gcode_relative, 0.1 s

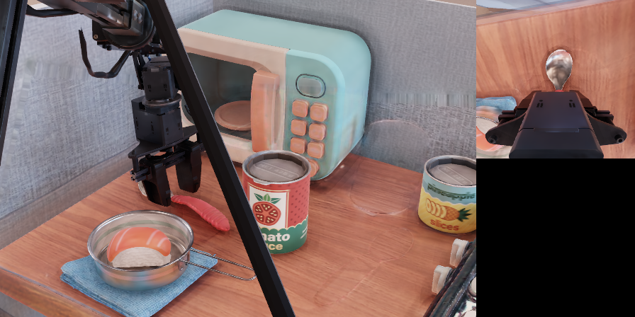R 367 148 26, -4 -12 -99, 99 -14 -2, 32. Camera -125 -269 411, 72 49 -48, 56 -83 0

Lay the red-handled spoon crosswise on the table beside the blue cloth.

G91 G1 X-0.2 Y1.1 Z10.7 A-0.3 B0.0 C-0.2 S51.8
